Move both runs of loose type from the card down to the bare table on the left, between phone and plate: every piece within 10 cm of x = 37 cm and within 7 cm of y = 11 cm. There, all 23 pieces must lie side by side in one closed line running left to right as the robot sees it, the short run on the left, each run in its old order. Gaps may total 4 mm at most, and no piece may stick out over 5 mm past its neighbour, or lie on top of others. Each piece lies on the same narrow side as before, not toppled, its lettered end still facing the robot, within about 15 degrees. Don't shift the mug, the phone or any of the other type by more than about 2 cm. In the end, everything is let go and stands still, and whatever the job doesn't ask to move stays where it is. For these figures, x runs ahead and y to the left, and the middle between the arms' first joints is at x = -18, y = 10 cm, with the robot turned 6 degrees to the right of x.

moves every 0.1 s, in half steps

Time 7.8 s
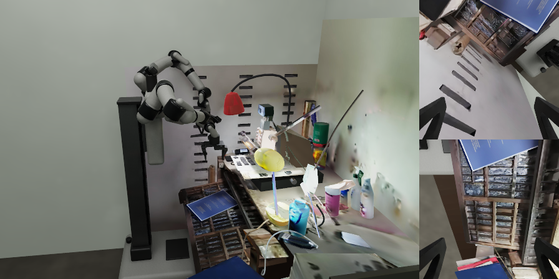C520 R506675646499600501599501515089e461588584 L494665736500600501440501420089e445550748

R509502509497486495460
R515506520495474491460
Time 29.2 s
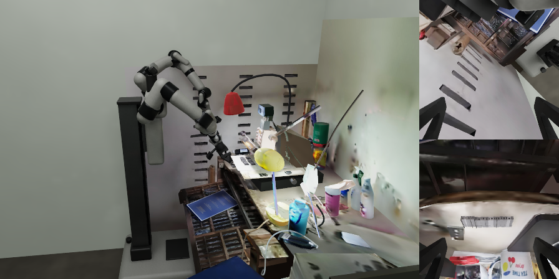C520 R530707720548587513473500596087e492614638 L494665736500600501440501420089e445550748

hold
hold
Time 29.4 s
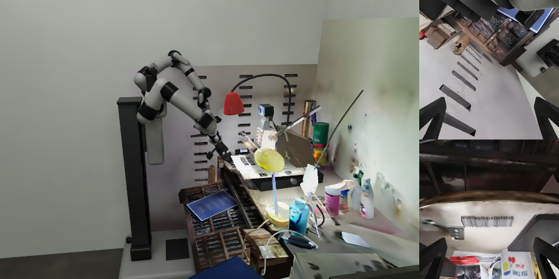C520 R530707720548587513473500596087e492614638 L494665736500600501440501420089e445550748

hold
hold
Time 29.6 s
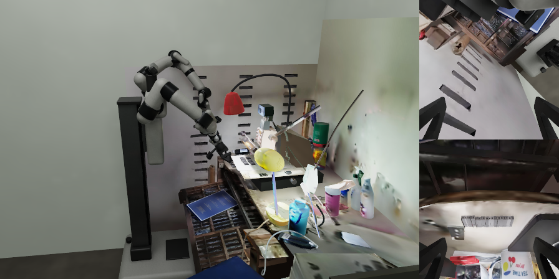C520 R530707720548587513473500596087e492614638 L494665736500600501440501420089e445550748

hold
hold
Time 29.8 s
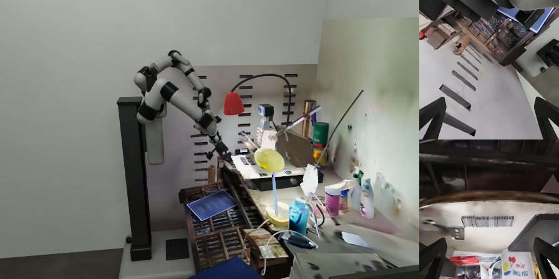C520 R530707719548587513473500596087e492614638 L494665736500600501440501420089e445550748

hold
hold
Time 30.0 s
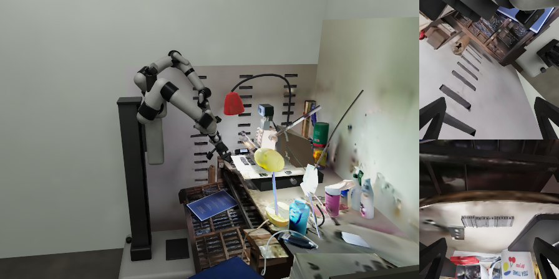C520 R530707719548587513473500596087e492614638 L494665736500600501440501420089e445550748

hold
hold
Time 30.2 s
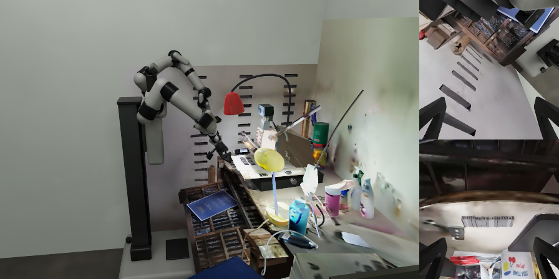C520 R530707719548587513473500596088e492614638 L494665736500600501440501420089e445550748

done
